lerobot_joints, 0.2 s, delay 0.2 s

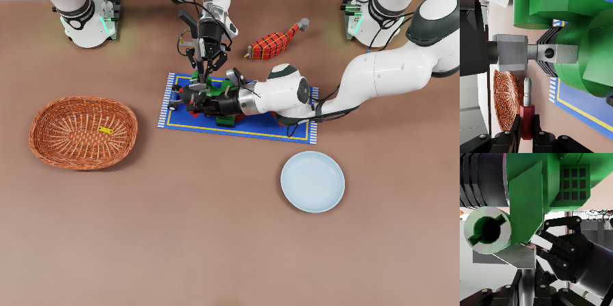R joints 41 39 47 -128 -98 71 -25, 293 -79 168, 98 -13 -13, 13 99 -1, 17. L joints 7 76 -60 -116 36 191 137, 370 -113 113, -7 -89 -44, 3 44 -90, 15. Camera 844 27 1039, -33 -2 -94, -2 100 -2
{"right_j1.pos": 40.8, "right_j2.pos": 38.9, "right_j3.pos": 47.2, "right_j4.pos": -128.3, "right_j5.pos": -98.4, "right_j6.pos": 71.0, "right_j7.pos": -24.6, "right_grip.pos": 19, "left_j1.pos": 7.2, "left_j2.pos": 76.2, "left_j3.pos": -60.2, "left_j4.pos": -115.7, "left_j5.pos": 35.5, "left_j6.pos": 191.1, "left_j7.pos": 137.2, "left_grip.pos": 17}

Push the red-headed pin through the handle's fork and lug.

{"right_j1.pos": 43.2, "right_j2.pos": 41.1, "right_j3.pos": 45.5, "right_j4.pos": -126.9, "right_j5.pos": -100.4, "right_j6.pos": 68.7, "right_j7.pos": -24.2, "right_grip.pos": 0, "left_j1.pos": 7.2, "left_j2.pos": 76.2, "left_j3.pos": -60.2, "left_j4.pos": -115.7, "left_j5.pos": 35.5, "left_j6.pos": 191.1, "left_j7.pos": 137.2, "left_grip.pos": 0}
